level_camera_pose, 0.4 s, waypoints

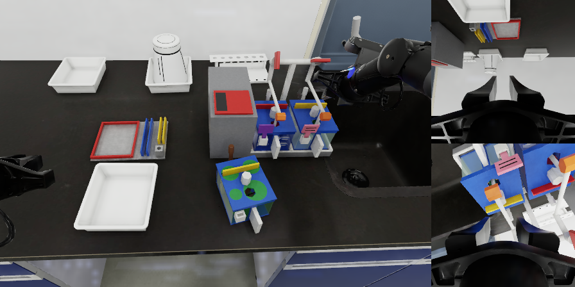R 300 384 491, -5 81 58, -95 -22 23, 36. L -296 335 243, 5 54 84, -100 2 5, 20. Camera 604, 2 75 66, 100 -3 0
R575596373495581558405478523036 L426584311505554584400502505020

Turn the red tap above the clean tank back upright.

R574588387493566575446434553037
